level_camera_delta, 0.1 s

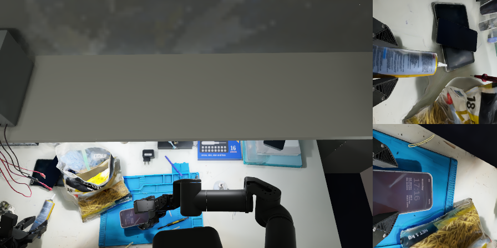R -211 1256 200, -63 77 -14, -22 0 97, 75. L -607 1212 171, 17 79 59, 96 0 -27, 52. Camera 1296, -1 89 45, 100 1 0

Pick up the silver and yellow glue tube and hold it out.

R496502501500500500483 L500500500500500500483
